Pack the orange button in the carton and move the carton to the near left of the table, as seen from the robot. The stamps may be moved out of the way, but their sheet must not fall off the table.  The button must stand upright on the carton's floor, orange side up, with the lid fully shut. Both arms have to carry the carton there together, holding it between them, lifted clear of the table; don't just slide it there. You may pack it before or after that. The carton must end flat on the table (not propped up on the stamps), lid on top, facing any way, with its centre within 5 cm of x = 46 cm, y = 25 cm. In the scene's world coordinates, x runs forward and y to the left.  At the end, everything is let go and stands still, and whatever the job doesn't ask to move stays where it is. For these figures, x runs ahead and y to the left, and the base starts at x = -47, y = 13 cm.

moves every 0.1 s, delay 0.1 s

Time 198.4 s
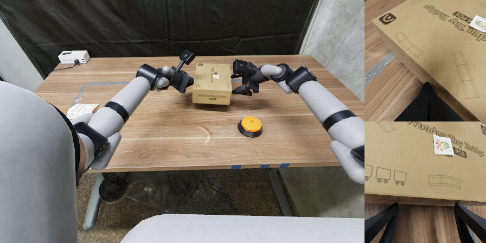C547 R548609403438565543510452587066e590573291 L511610409565552555563503422000e451573299

R481489499502496503500 L525494490500506496500 B497518499
R481489499502496503500 L525494490500506496500 B497519499
R481489499502496503500 L526494490500506496500 B497519498
R481489499502496503500 L525494490500506496500 B497519498
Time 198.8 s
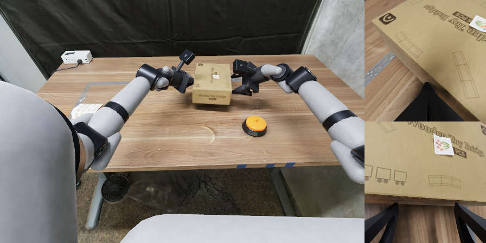C546 R548608403438565543511452587066e589572291 L511610409566552554562503422000e450572300

R481489499502496503500 L525494491500506496500 B497519498
R481489499502497503500 L526493491500506496500 B497519498
R481488499502497503500 L526494490500506496500 B497519498
R481489499502496503500 L525494490499506496500 B496519498
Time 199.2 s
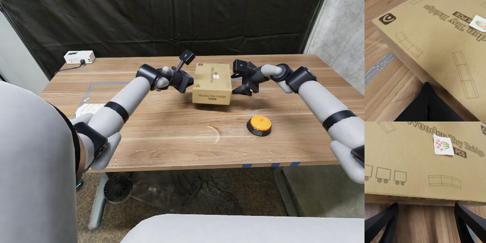C547 R548607403438565543511452587066e589571291 L511608409566552554562503422000e450571299

R481489499503496503500 L525494490499506496500 B496518498
R481489499503496503500 L525494490499506496500 B496518498
R481489499502496503500 L525494490499506496500 B497518499
R481488499502496503500 L525495490499506496500 B497519499
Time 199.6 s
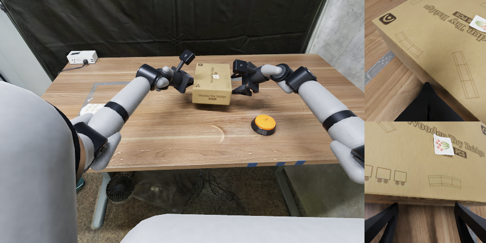C546 R549606405437565542509452587066e592570294 L512607411565552555563503423000e453570301

R481489499502496503500 L525495490499506496500 B497519498
R481488499503496503500 L526494490500506496500 B497519498
R481488499503496503500 L526494490500506496500 B497519498
R481489499502496503500 L525494490499506496500 B497519498
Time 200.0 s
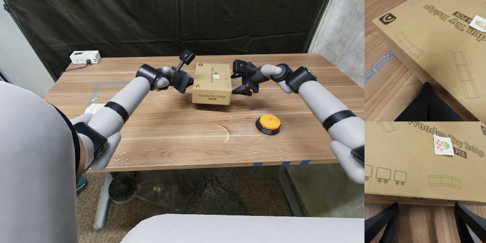C547 R548608402438565543510452587066e590572290 L511610408565552555563503422000e451572299

R481489499502496503500 L526494490500506496500 B497519498
R481489499502496503500 L526494490500506496500 B496519498
R481489499502496503500 L526494490499506496500 B496518499
R481489499502496503500 L526494490500506496500 B496518499
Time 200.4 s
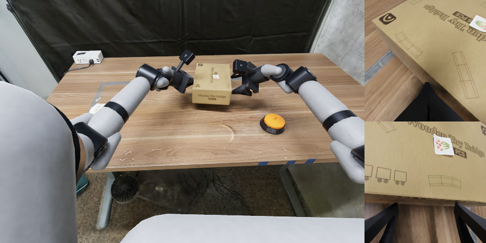C546 R549605409437565543510452587066e591568298 L511606415565552555563503422000e452568305

R481489500502497503500 L526494490499506496500 B497518498
R481489500502497503500 L526494490499506496500 B497519498
R481489499502496503500 L526494490500506496500 B497519498
R481489499502496503500 L526494490500506496500 B497519498
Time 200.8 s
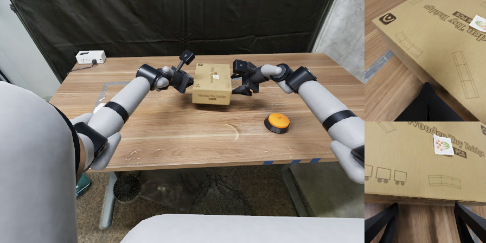C546 R549606405438565544511452587066e589570293 L511607411566553554562503421000e450570302

R481489499502496503500 L525494490500506496500 B497519498
R481488499502496503500 L526494490500506496500 B497519498
R481488499503496503500 L526494490500506496500 B497519499
R481488500503497503500 L526493491500506496500 B497514499
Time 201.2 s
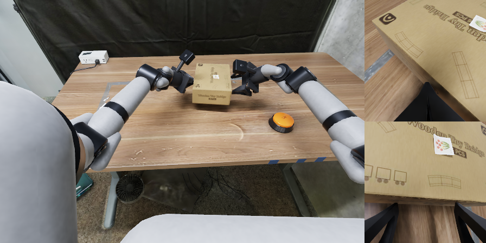C546 R548606402437565543510452587066e591570291 L511607408565553555563503423000e452569298

R481489499502496503500 L526493491500506496500 B498509499
R481489499502496503500 L526494490500506496500
R481489499502496503500 L526494490500506496500
R481489499502496503500 L526494490500506496500
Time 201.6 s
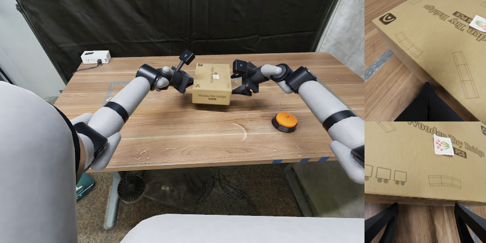C547 R543606403438565543511452587066e585571290 L506608409566553554562503422000e444570299

R481489500502496503500 L526493491500506496500
R470488490503497503500 L514492481500506496500
R459488480503497503500 L502492472500506496500
R458489479502496504500 L502494473499505496500
R458492478501496504500 L502498472498505496500
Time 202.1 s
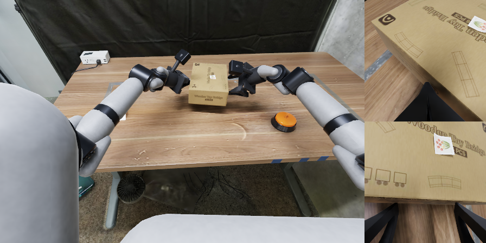C547 R536606398438565544511452587066e586572288 L499607404566553554562504421000e437571296

R456490476502496504500 L500494470499505495500
R459488480503496504500 L503491473500506495500
R459490478502496504500 L503494472500506496500
R457490474502497503500 L501493469500506495500
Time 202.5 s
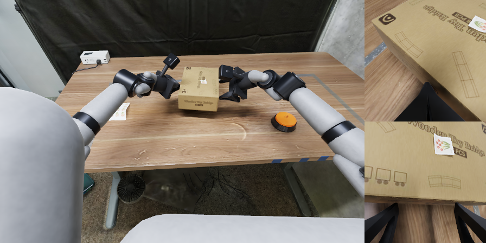C547 R528606392438565544511452587066e588575284 L490606398566553554562504421000e428571289

R460488478502496503500 L504493473499506495500
R460489477502496503500 L503495472499506495500
R459491475502497503500 L502493469500506495500
R461491477503496503500 L504494471500506495500
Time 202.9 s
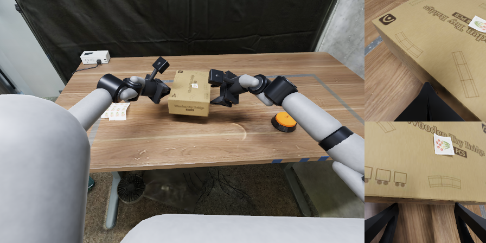C547 R519606385439565544512452587066e588577282 L482606392565553554562504421000e421570283

R461493476502496503500 L504498471499506495500
R459492473502496503500 L502496469500506494500
R461491476502496504500 L504496473500506495500
R461493475501496504500 L503499472499506495500
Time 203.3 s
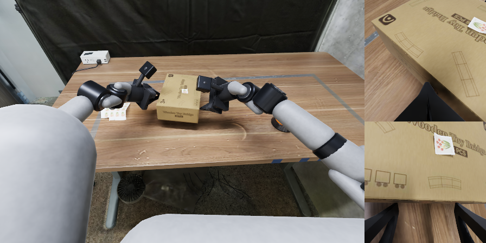C547 R510607378439565545511451587066e588579280 L473606384565553554562504421000e413567275

R458493473502496504500 L500499469499506495500
R460491475502496504500 L502497472499506495500e489497480
R460492474501496504500 L502500471499506495500e490496480
R457492472501496503500 L500500469499506495500
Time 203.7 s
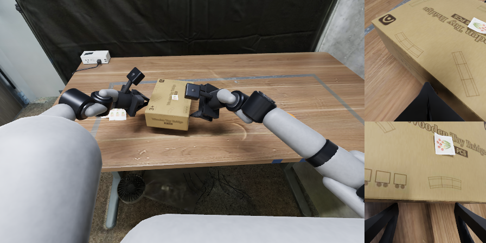C547 R501608371439566545512451587066e586581279 L463607377566552554562504421000e407563267

R460491474502496504500 L502500472499506495500
R462496476502495505500 L502505472499506495500
R463502476502496504500 L501507470499507495500
R468510479501496504500 L505515474498506495500
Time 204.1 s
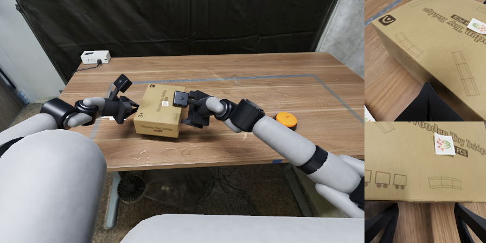C547 R492611364439565546511450586066e583584279 L454610370566552554561505421000e404560261

R475514485500496504500 L512521480498506495500
R481511491501496504500 L519517487499505495500
R482505492501496504500 L519514490499505495500
R484500492501497503500 L522507490499505495500
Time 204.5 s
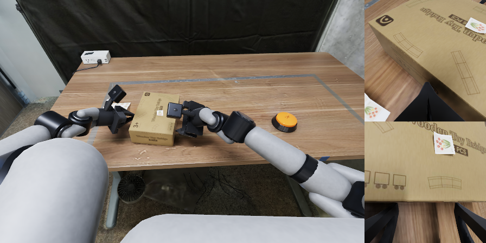C547 R489617362438564545511450586066e581586277 L451616367566552553560505420000e403560259

R485498491500497503500 L523504488498505495500
R493498493500497503500 L518503490498506495500
R501499494499498503500 L512503492498506495500
R508500496499498502500 L506503495498505495500
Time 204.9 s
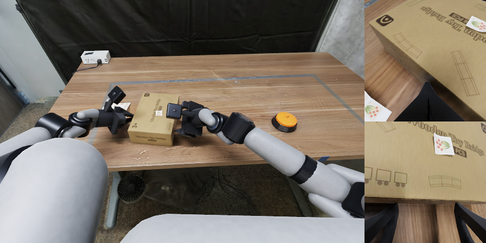C547 R489617362437563545511449585066e581586277 L451617368568551553560504420000e403561259

R513500499 L499503498498503497500
R510498502496498506500 L498498504498502498500
R506497503493498509500 L500493510
R502498501493498508500 L503490511
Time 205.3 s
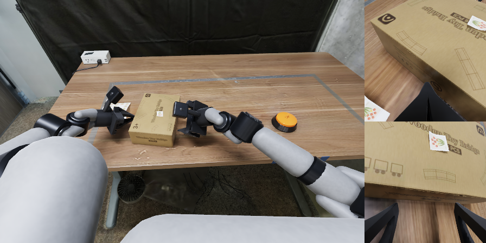C547 R491615362432560542512452587066e584586275 L451616368571550550557501418000e404563260

R501501500491498509508 L503496505
R501499501489497513508 L502503498
R502497503489497514509 L502505496
R500497502489497514505 L502505496
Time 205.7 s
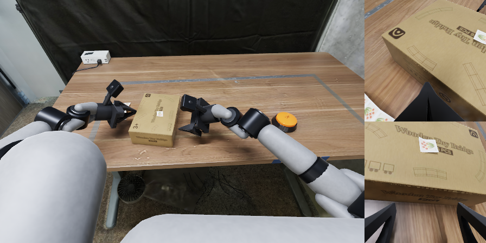C547 R492614363422553533515465592073e583588274 L451613371571549550557502418000e405563262

R499496502489497514508 L502505496
R500495503489497514506 L502505496
R500495503489497514508 L501503497
R500495503489497514505 L501501498
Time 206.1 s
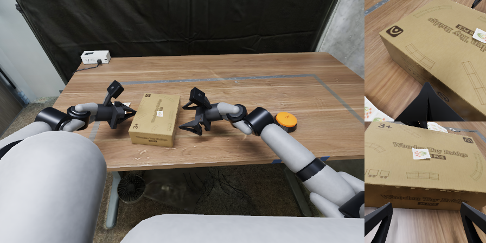C547 R493613364410539521516484597082e580591274 L451614371572549549556501417000e405563261

R500495503489496515507
R501494503489496515505
R500497502493498509500
R499498500498500503500
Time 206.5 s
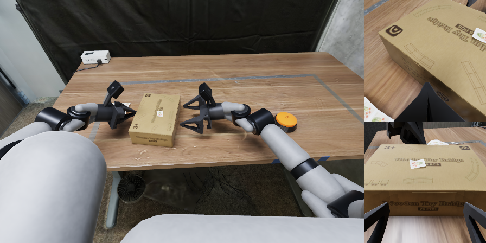C547 R493611365404525513513500599088e577592275 L451614371572549549556501417000e405563262

hold
hold
hold
hold
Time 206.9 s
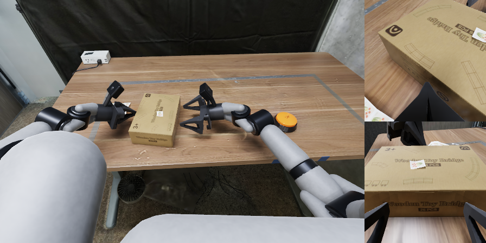C547 R493612365404525513513500599088e576593275 L451614371572549549556500417000e405563261

R491497501 L504499500
R482495502 L508498499
R477495503 L511496499
R477497503 L511495499
R484499502 L511495498
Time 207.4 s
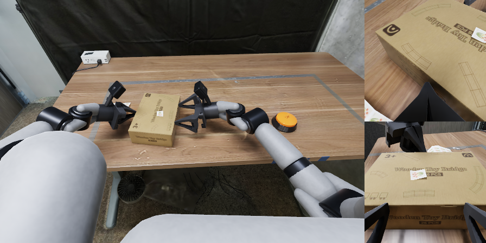C547 R488610366404524513513500599089e574593277 L451615371569551551558502419000e405563261

R489499500 L514495497
R491493500 L517495495500503497500
R490486500 L517496495500503497500
R490483500 L517496495501503497500
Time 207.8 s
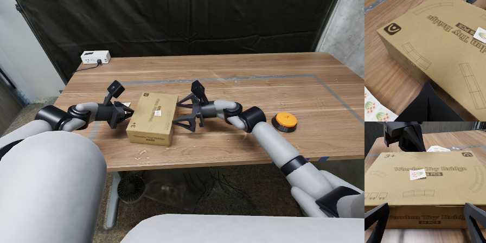C547 R487610366404526513514502599089e573593278 L450615371568553552560502420000e404562261

R490480500 L517496495501504496500
R491480500 L518496495501504496500
R491485500 L518496495500504496500
R491487500 L518495495500504496500
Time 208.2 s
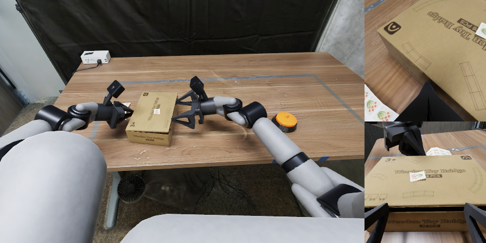C547 R486607366404527513514502599089e573592278 L450615371567553552560503420000e404562261

R491486500 L519495495501504496500
R491483499 L519496495501504496500
R491483500 L519496495500504496500
R492487500 L519496495500504496500
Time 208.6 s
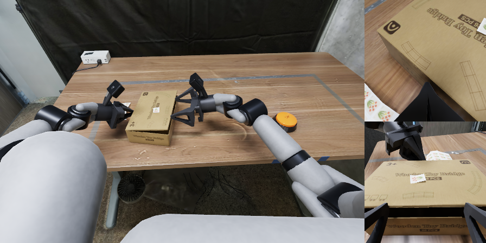C547 R485603366404526513514501599089e573591279 L450615371567553552560503420000e404562261

R493492499 L519495495500504496500
R493494499 L519495495500504496500
R493496499 L519496495500504496500
R493496499 L519496495501504496500
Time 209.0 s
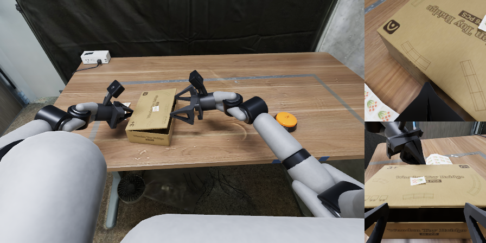C547 R485602367404526513514501599089e574591279 L450615371567553552560503420000e404562261

R493496499 L519495495501504496500
R493496499 L519495495501504496500
R493496499 L519495495501504496500
R494496499 L519495495501504496500
R507498498 L512495496501504496500
R520499496 L506495496501504496500
R516509497 L505496497500504497500
R507522499 L500497500
R488515499 L499497501
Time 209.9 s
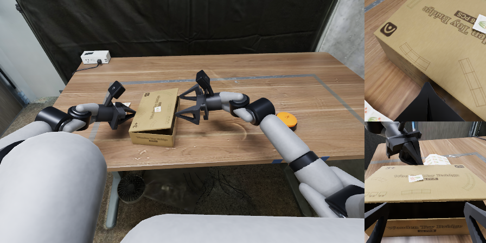C547 R490602366404524514514499599089e576591278 L452614370571551549557500418000e404562261

R476506499 L499498502
R474484501 L499498502
R481470505 L499497502
R487469505 L499498501
